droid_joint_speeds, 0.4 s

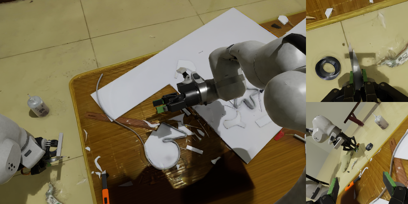R joints -5 25 0 -129 84 93 -108, 491 -58 170, 0 99 -10, 71 -8 -70, 88. L joints -84 -27 103 -145 38 142 84, 432 376 71, -2 -8 -100, -100 9 1, 18. Camera 80 67 936, 49 -14 -86, -28 -96 0

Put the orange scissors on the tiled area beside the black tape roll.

[0.00, 0.00, 0.00, 0.00, 0.00, 0.00, 0.00, 0.00, -0.54, -0.06, 0.67, 0.00, 0.49, 0.29, -0.31, 1.00]
